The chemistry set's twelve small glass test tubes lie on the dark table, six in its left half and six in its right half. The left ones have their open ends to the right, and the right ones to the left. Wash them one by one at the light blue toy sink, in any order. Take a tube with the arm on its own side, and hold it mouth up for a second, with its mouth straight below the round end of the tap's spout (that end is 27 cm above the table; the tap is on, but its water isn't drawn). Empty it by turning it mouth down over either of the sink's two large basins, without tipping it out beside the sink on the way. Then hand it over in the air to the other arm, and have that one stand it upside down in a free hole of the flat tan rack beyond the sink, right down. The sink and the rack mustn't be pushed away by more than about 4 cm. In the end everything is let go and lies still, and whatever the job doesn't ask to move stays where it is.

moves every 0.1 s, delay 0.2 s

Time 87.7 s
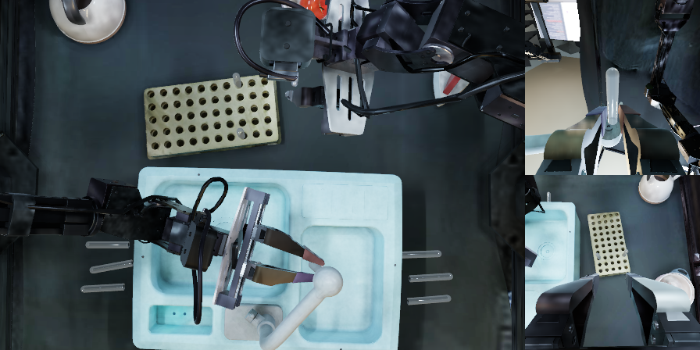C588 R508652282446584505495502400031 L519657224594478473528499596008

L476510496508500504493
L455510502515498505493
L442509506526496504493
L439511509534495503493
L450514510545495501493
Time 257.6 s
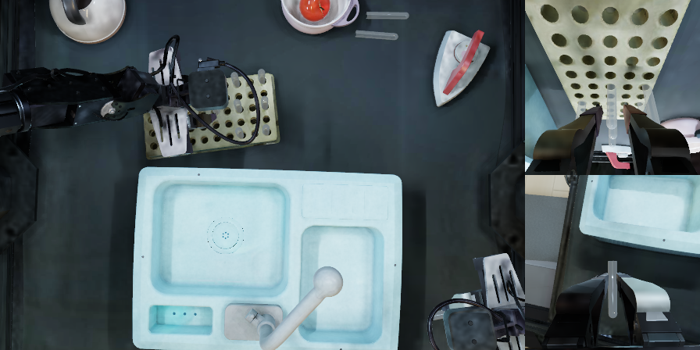C588 R560680204450583477518484403009 L482705283551585508488498599019

R440460517485503538492 L497502497
R448464521490505536492 L495496497
R455470521493506534492 L494489497
R464484516496505529492 L493478497
R470494512497505526492 L492471497
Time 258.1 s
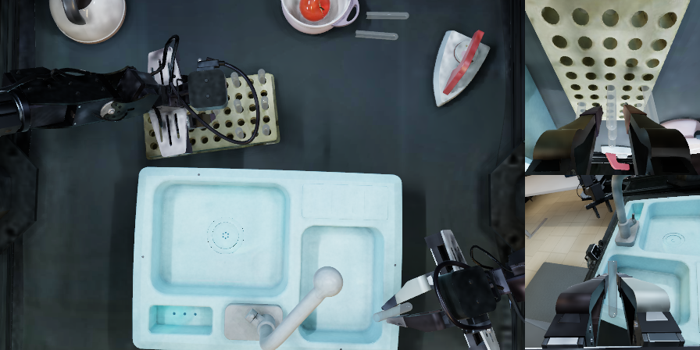C588 R537664210415539465528478406009 L481705282551586508488499599019

R478500512498506524492 L492457498500501499500
R483502514499506523492 L494445500
R491502518501507523492 L502435502500502499500
R496500523503509523492 L509431503
R503498524504510522492 L525432503501503499513
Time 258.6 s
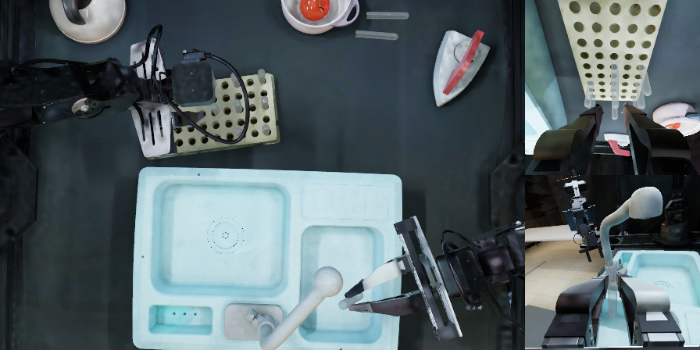C588 R527664215404504471528488405009 L479687281550586506489500599019

R508497524504510520492 L536433503501504499513
R510497521504508516492 L541443500500506500507
R511498517504507512492 L541451497500506501500
R508499512503505506492 L533462496500504500500
R505501507501503502492 L525471495500503500500
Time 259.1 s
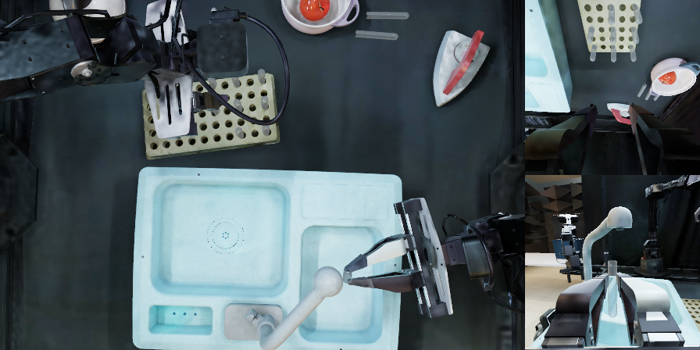C588 R529662223404477482519500402009 L493661283550586503494500600031

R503502504 L515482496
R503503503 L507491498
R503503502 L503495497
R503503502 L502496498
R503503501 L502496498
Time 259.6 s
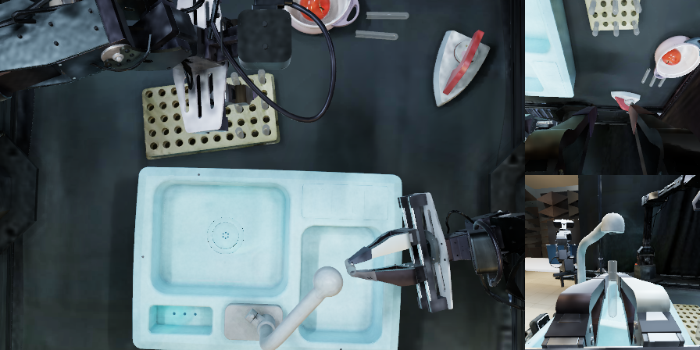C588 R529662224404475484516501401009 L499654283550587502496500600031

R503502501 L502496498
R503503501 L501496498
R503502501 L502496498
R503503501 L502497497
R503502501 L502496497
R503503501 L501496498
R503502501 L501496498
R503502501 L502496497
R503503501 L502496497
R503503501 L501496498
R503502501 L501497497
R503502501 L501496498
R503502501 L501496498
R503502501 L501496498
R503502501 L501497497
R503503501 L502496497
R503502501 L501496498
R503502501 L501497497
R503502501 L501497497
R503502501 L501496498
R493499499 L501497497
R474493495 L501496498
R467488493499500500492 L501497498
R477490497 L501497498
R490494500 L501496498
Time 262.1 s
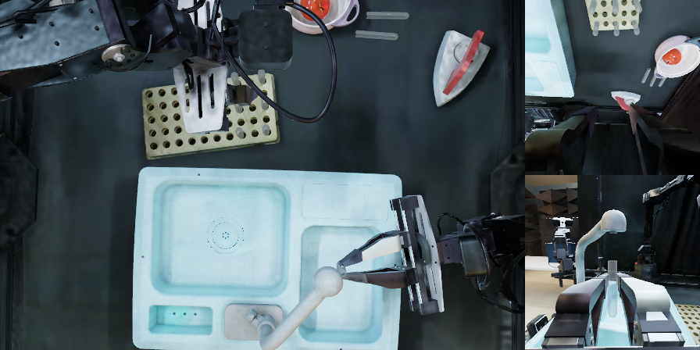C588 R523661222404477484517501401009 L499654283550587502496500600031

R496496502 L501497498
R498497502 L501497498
R498497502 L501497498
R498497501 L501497498
R498497501 L501497497
R498497501 L501497498
R499497502 L501497498
R499497502 L502496498
R499497502 L501497498
R499497502 L501497498
R499497502 L501497498
R499497502 L501497498
R499497501 L501497498
R499498501 L501497498
R499498501 L501497498
R500498501 L501497498
L501497498
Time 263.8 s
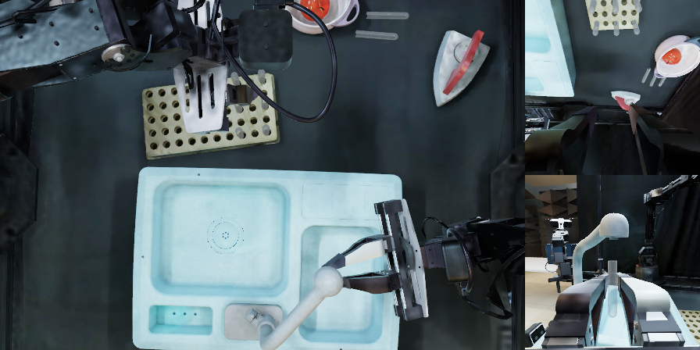C588 R521660222404476484516501401009 L499654283550587502496500600031

R500498501 L501497498
R500498501 L501497498
L501497498
L501497498
R500498501 L501497498
L501497497
L501497498
L501496498
L500495498
L500495498
L500495498
L500495499
L501496498
L501496498
L500496499
L500496499
L500496499
L500496499
L500496499
L501496499
L501496499
L500497499
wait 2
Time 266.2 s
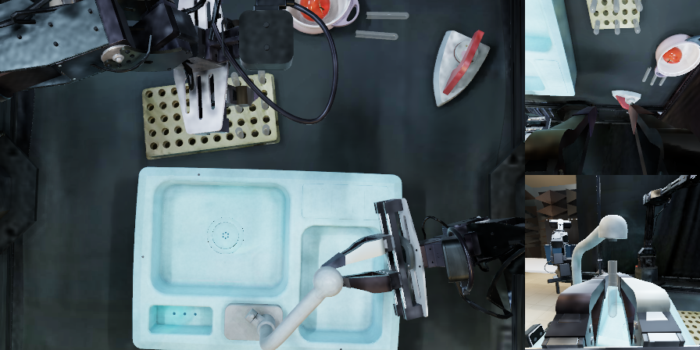C588 R521660222404476484516501401009 L499654282550587502496500600031

hold
hold
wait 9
R514501499513500499492
R527501497525500498492
R531505495539499498492
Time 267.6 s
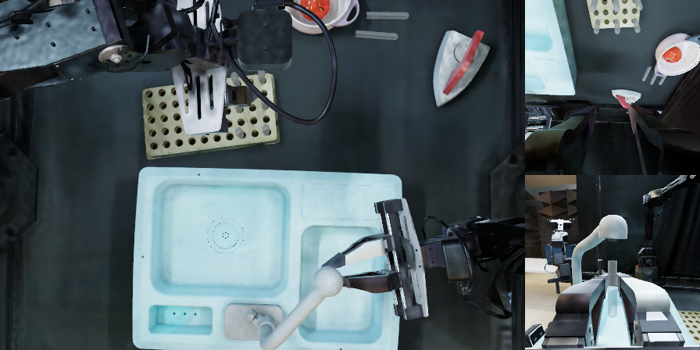C588 R522659222404476483516505401009 L499653282550586502497499600031

R528510493548499498492
R518511493553499501492
R511512493555498503492
R505512497556498504492
R503511499556497505492
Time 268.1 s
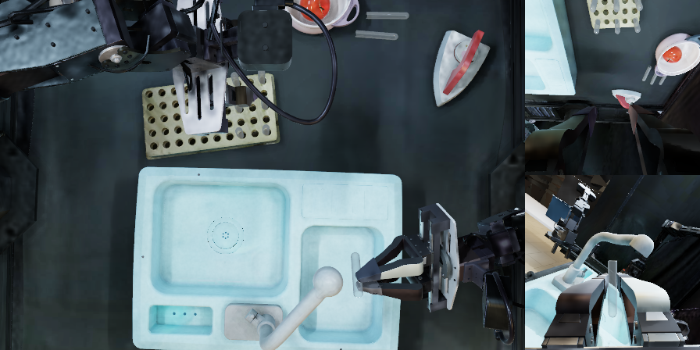C588 R531660219405489470513571431009 L499653282550586502497499600031

R502508499555496507492
R500505499555495509492
R500504497554492510492
R500504495553490510492
R499504496553489512492
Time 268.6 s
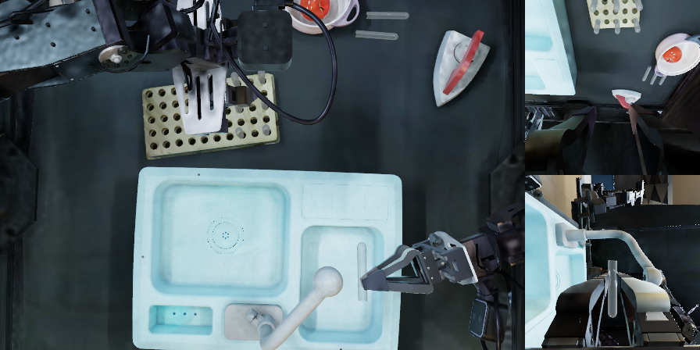C588 R533664219408506462500599514009 L499653282550586502497499600031

R499504495553488513492
R499504499553488513492
R498504502554488513492
R498503506550489513492
R497503508546490512492
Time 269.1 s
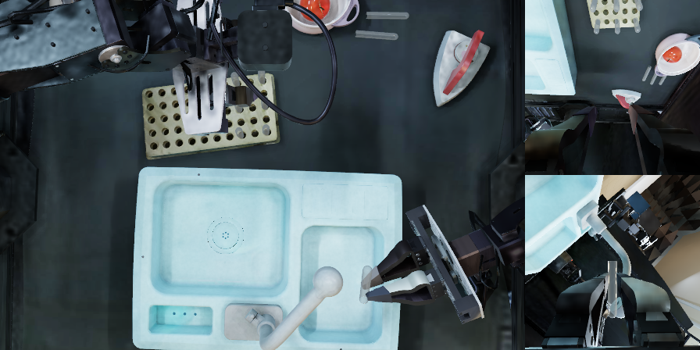C588 R533665219412520456472552581009 L499653282550586502497499600031

R496502508536492509492
R496502507528494507492
R497502505516497504492
R497501503507499501492
R497501501
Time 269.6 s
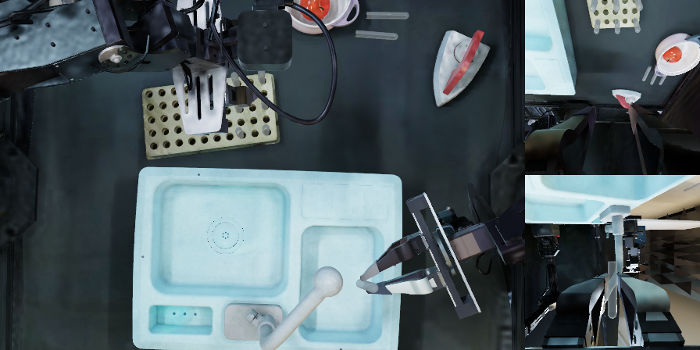C588 R532664222413529459458501591009 L499653282550586502497499600031

R497501501
R497502501
R497501501
R493501519501505499492
R488500538501510499492
R485500559501515498492
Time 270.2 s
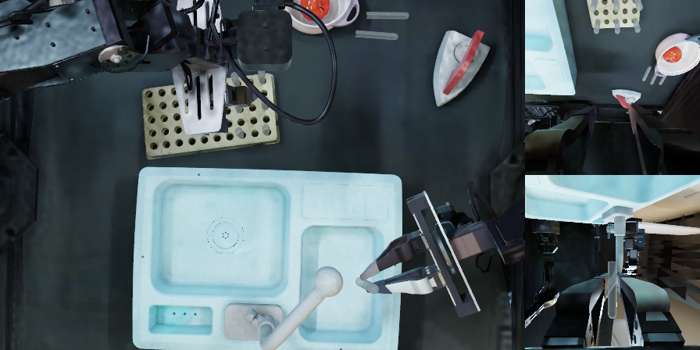C588 R532664223413530460458499591009 L499653282550586502497499600031

R486502569502517497492
R484503572502517496492
R481504571501516496492
R475503569500514497492
R472505569500514498492
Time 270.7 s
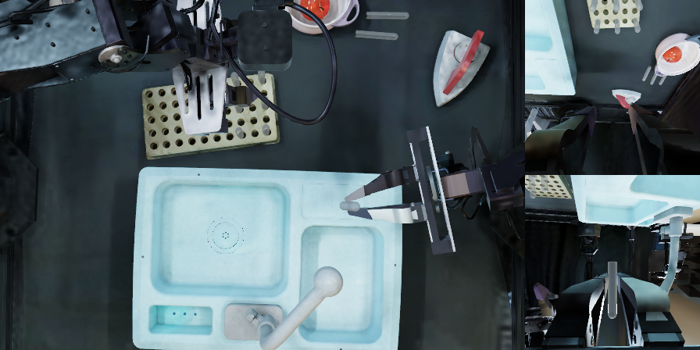C588 R526663252407533484483498598009 L499653282550586502497499600031

R472506565500513498492 L509504499
R473506561500511499492 L518508500
R479506548500509500492 L527512499
R484505539500507500492 L530514499501501501500
R491503522500504500492 L528512500
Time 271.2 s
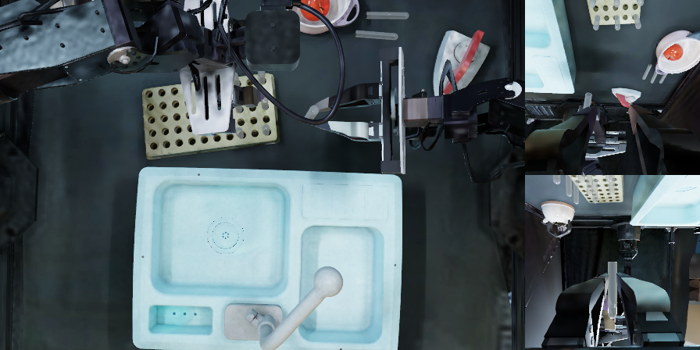C588 R515665279406535501501499600009 L503654282551586502496499600031

R495502510 L525510500
R497501504 L520508500
R498501503 L515506500
R498501502 L509504500500500501494
R498501502 L505503499499500501494
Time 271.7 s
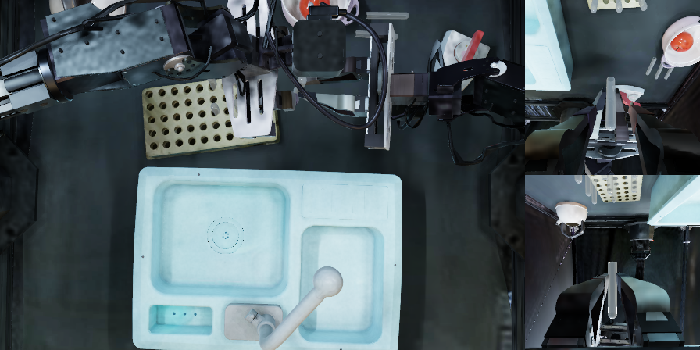C588 R513666284406535504504500600009 L512657282550586503497498600031

R498500502 L503504500
R498501502 L503503500
R499500502 L502503501
L502503500
L502503500500500501474
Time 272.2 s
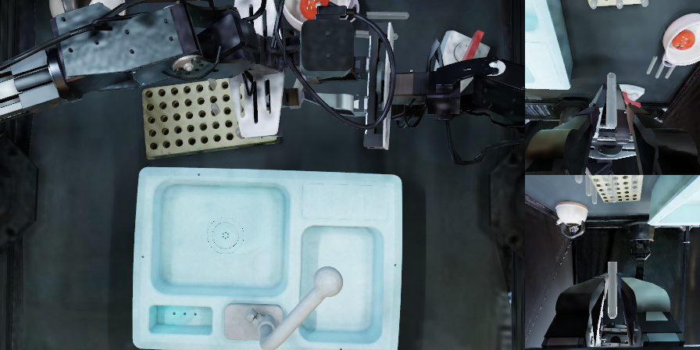C588 R513666284406535504504500600009 L513657282550586503497499600026

L502503500500500501474
L502503501500500501488
L502504500500500501493
L502504501500500501493
L502503500500500500493
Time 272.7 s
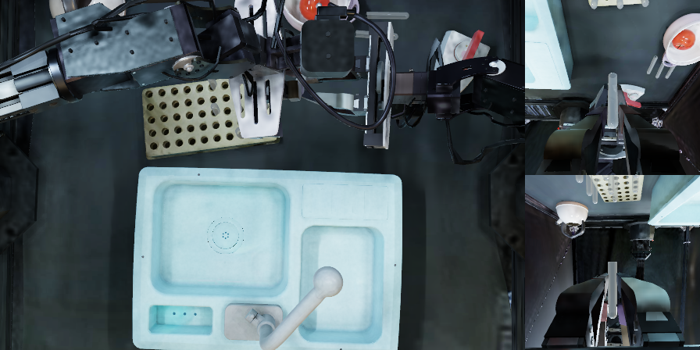C588 R513666284406535504504499600009 L513657282550587503497498600008

L502503500
L502503500
L502503501
L503503501
L502503500
L502503500
L502502499
L502502499
L502502499
L502502499
L502503499
L502502499
L501502499
L502502499
R499500498500499500517 L502502499
R499500498500499500517 L501503499
R499499498500499500513 L501501499
R500499498 L499501499
R500500498 L499502498
R500500498 L499502498
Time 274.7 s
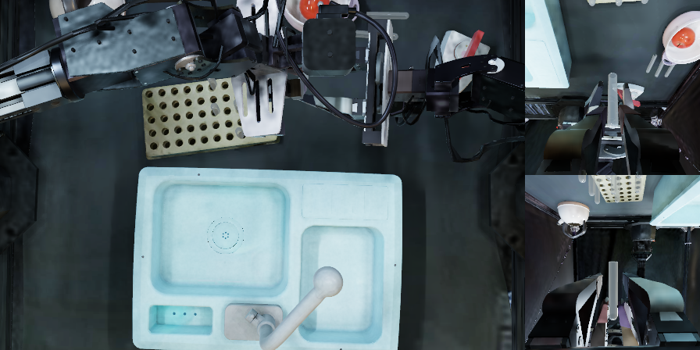C588 R513666285407535504504498600024 L514658282551586503496499600008

L499502499
R512496497 L499502499
R523491497 L499502499
R531486507496507502500 L498502500
R533485518492514502500
R528486533482526504500 L499502499
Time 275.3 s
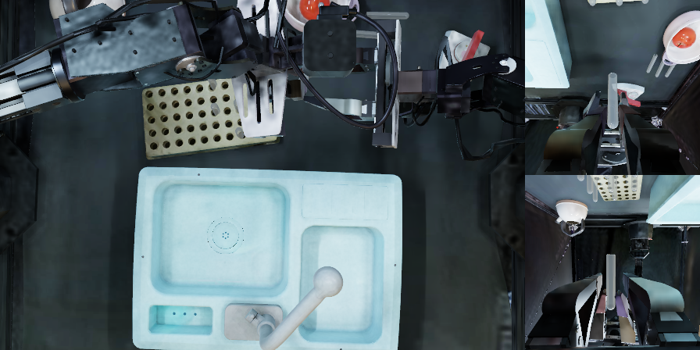C588 R518663285406534505506500600024 L514658282551586503497499600008

R523485546476536507500 L498501500
R524491550469542509500 L482515507499499508493
R526494550464544511500 L466528513499498514493
R528499541462543512500 L445540521499496521493
R530502533461542513500 L432542527500495524493
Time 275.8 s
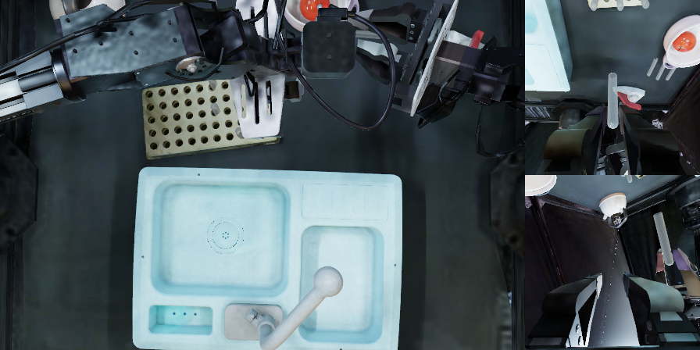C588 R529657303415533541552539576024 L510662282545589502496500600008

R532510519459541513500 L428539524499495523493
R532514510458540514500 L428538519499496521493
R530522497456539513500 L440539512498497515493
R529527490456538512500 L451539508499497510493
R524537485455533508500 L469539504500498503493
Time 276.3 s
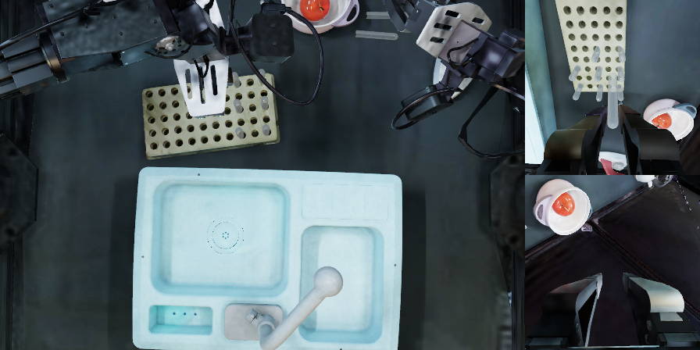C588 R542662311441554561565576496024 L482682291515599502490500600008

R520546484454530506500 L482537502501500497493
R514554490453527506500 L489530501501500496493
R510558495454525507500 L492523502501500496493
R502553502456524512500 L493512501
R497547507458525517500 L494505501
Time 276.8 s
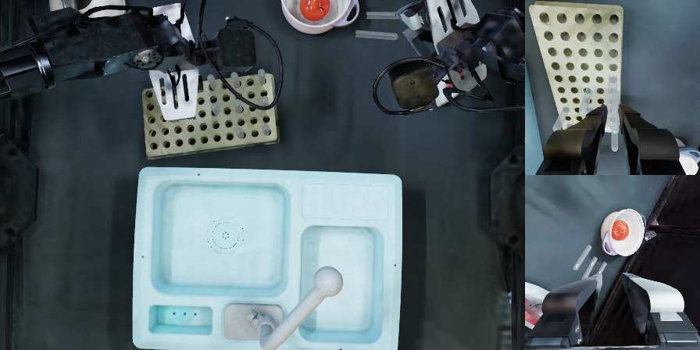C588 R549682305458584534541551425024 L475698292517599503489499599008

R494534515464525521500 L494501501
R493525522469526522500 L495498502
R494515523478522519500 L495499502
R496509521484518516500 L495499502
R498503513492510510500 L495499502
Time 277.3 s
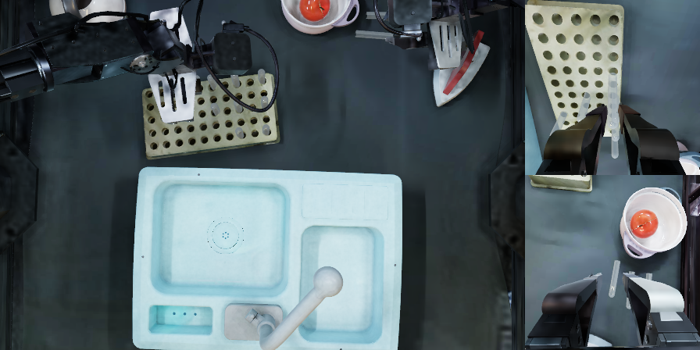C588 R547697313441581507502510400024 L475699291518598503489499599008

R499501505496505505500 L495499502
L495498502
L495499501
R500498499 L497499500
R501498499
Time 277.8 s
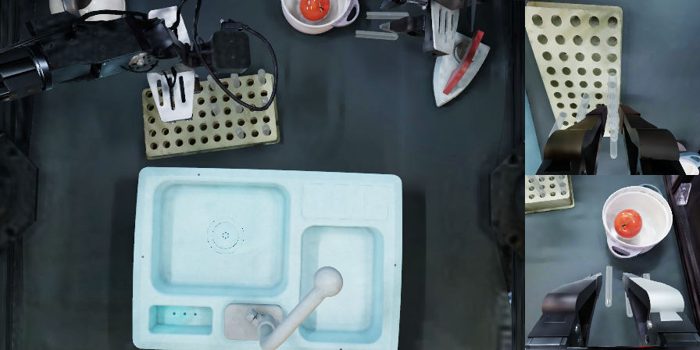C588 R546698316435576506493502400024 L474699292517598503489499599008

R501498499
hold
hold
hold
hold
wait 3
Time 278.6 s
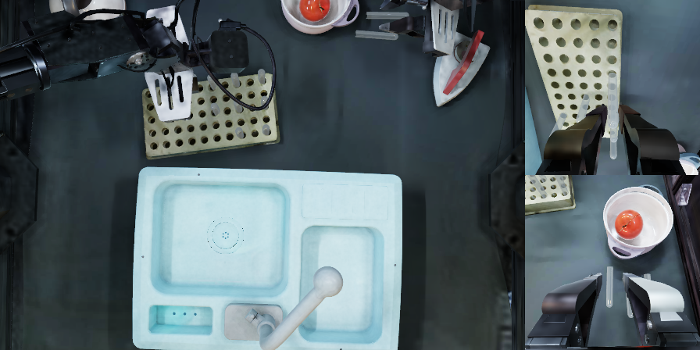C588 R546698316435576506493502400024 L474699292517598503489499599008

hold
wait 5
R500510495498499492505 L500504500
R501520491495498483505 L500508500
R499526494497498477500 L500509500500499499493
R498529497500498474500 L500510500
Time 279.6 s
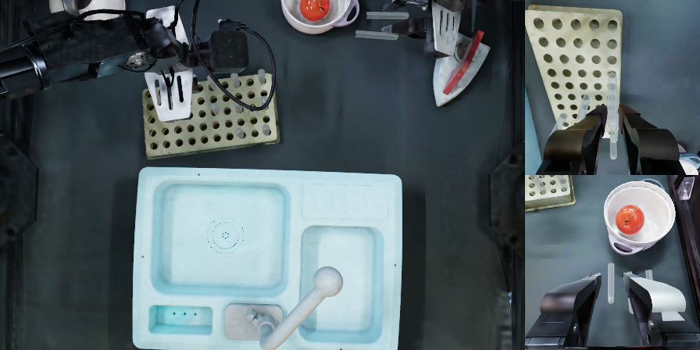C588 R548700314442581504492499400028 L474699292517598503489499599008

R495529502503498481500 L499511500499500499493
R492529505504498488500 L499510500499500498493
R492523507503499494500 L499509500500500496493
R492517505502499497500 L499507500500499494493
R493509504 L497504500501499489493
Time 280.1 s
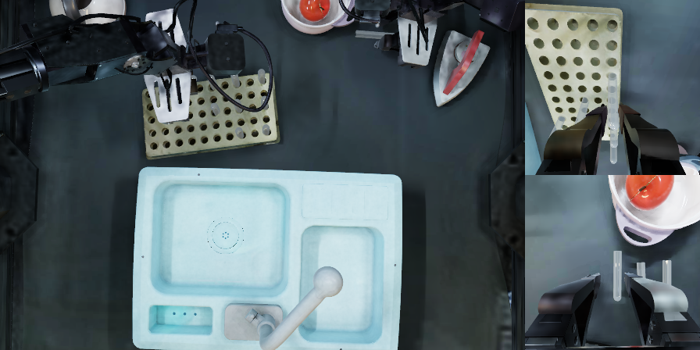C588 R546713313464593504493501400029 L473702292521598503489499599008

R494504503 L496501500502499485493
R495501503 L496500501502499483493
R495501503 L495501500502499483493
R495501503 L495502500501498485493
R495501503 L496504500500497487493
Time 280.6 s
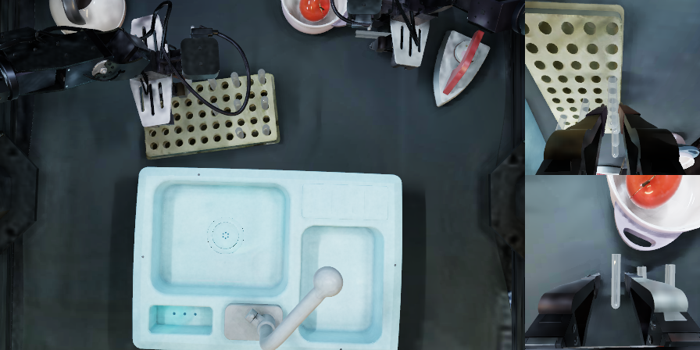C588 R546715313465594504494502400029 L472703291540591505491498600008

R496501502 L498504500499497492493
R495500503 L499505501499497497493
R495500503 L499505500
R495500503 L499504500
R496501502 L499504500
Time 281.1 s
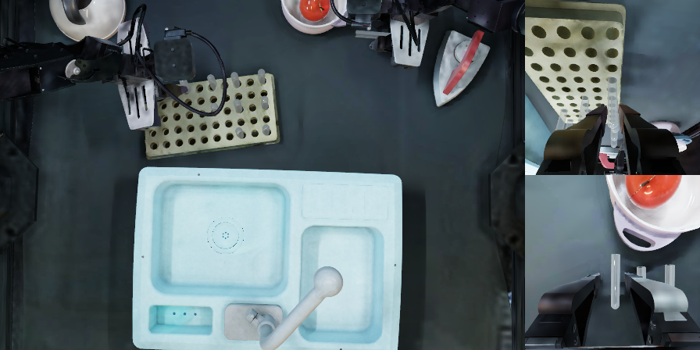C588 R545715314465594504494502400029 L471703292551586507489499599008

R496501502 L499504500
R497501501 L499504500
R497500502 L499504499
R497500501 L499504499
R497500501 L500503500
R497500501 L500503500
R497500502 L500503500
R498501501 L499504499
R498501501 L499504499
R498500502 L499504499
L499504499
L500503500
L499503500
R498500501 L499503500
L499503500
L499503500
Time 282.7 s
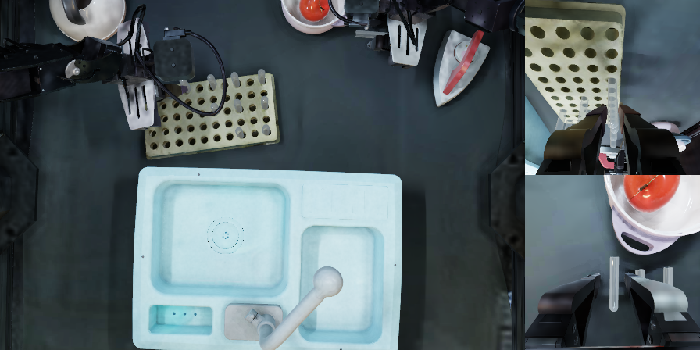C588 R545715314465594504494502400029 L471703291551586507489499599008

L499503500
L499503500
L499502500
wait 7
R500501500
R500501501
R500502501
R500503500
R499503500
R500503500
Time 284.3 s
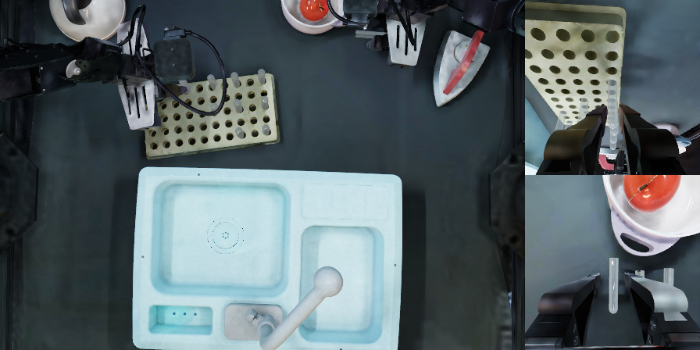C588 R544716314465594504493502400029 L471704292550586507488499599008

R500503500
R500503500
R500504500
R500503500
R500500500
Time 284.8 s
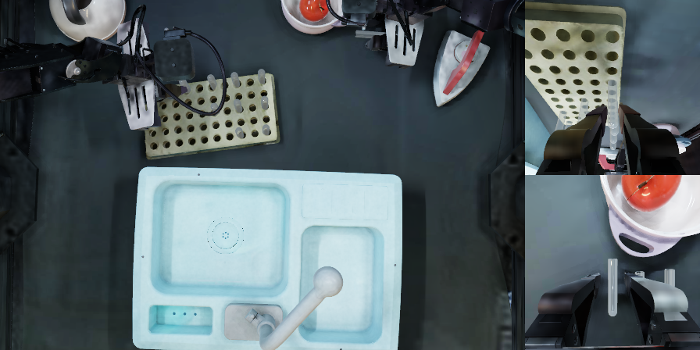C588 R544717315465594505493502400029 L471704292550586507488499599008

R500500500500500500500
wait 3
R500501500500499500500
R500501500500499500471
R500501500500499500471
R501501500500499500484
R501502499499499500492
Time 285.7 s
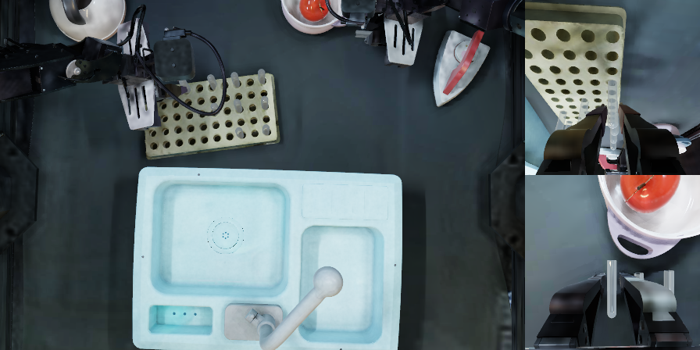C588 R544717315465593505493502400009 L471704292550586507489499599008

R501501500500500500492
R502501500500500500492
hold
R502501500
R502501499
R502501499
R502501499
R502501499
R502501499
R501501499
R502501499
R502501499
R501501499
R501501499
R502501499
R501501499
R502501499
R501501499
R502501499
R502501499
R501501499
R502501499
R502501499
R502501499
R502501499
R502501499
R502501499
R505485499 L500502500
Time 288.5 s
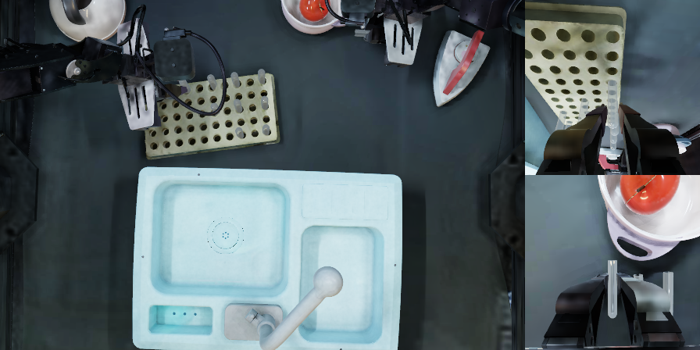C588 R543717315464593505493503400009 L471704291550586507488499599008

R509470498 L500504499
R510444493 L499505499
R510428489 L499505499
R504425479504500502492 L500503500
R498428472509501504492 L499503499
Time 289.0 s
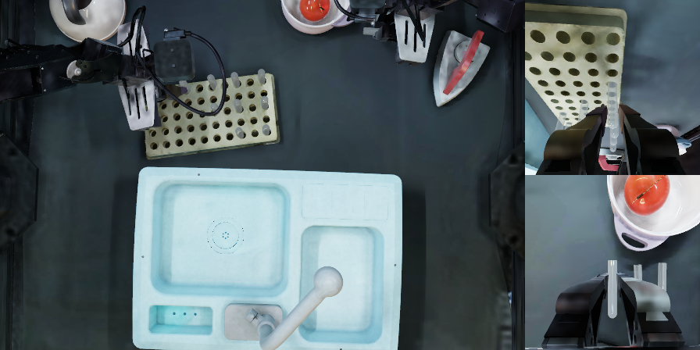C588 R547702312465594503494501400009 L470705291550586507488499599008

R484442458515501511492 L500502500500500500514
R474455446520500516492 L500501500500500500512
R468463437520499525492 L499501500500500500508
R467464431518496532492
R474465427512493537492
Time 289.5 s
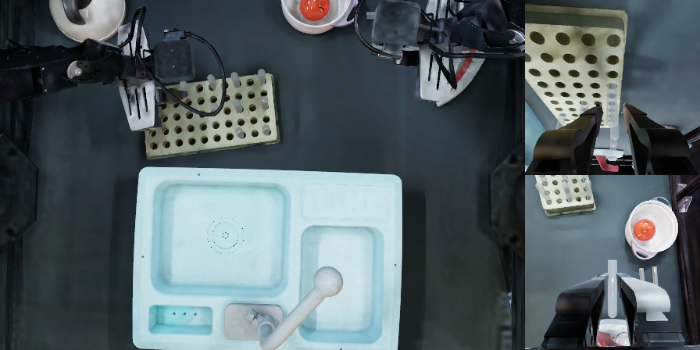C588 R540677293448582524489521403009 L471705291551586507488499599019

R480465424507490539492
R484471429501488537492 L498494500
R485477432497486535492 L496487500
R481488442494487530492 L494474499
R477495449493487526492 L494464500
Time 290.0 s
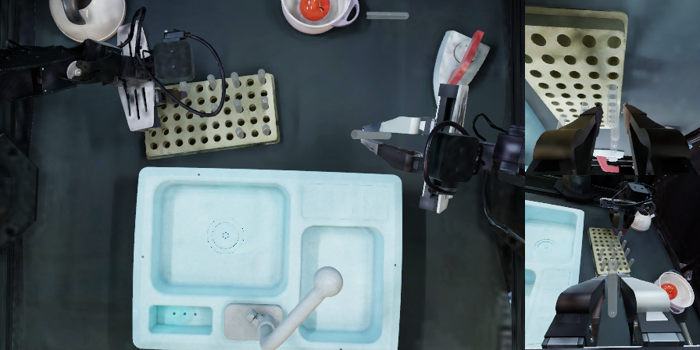C588 R532663260409537519489522403009 L470704291550587506488500599019

R478503454493488522492 L496449501501502498500
R481506456493489521492 L498438502501502498500
R490508455493488520492 L510431501501502499513
R498507456492488520492 L522429499502503499513
R507505460493489519492 L542432494502505499507
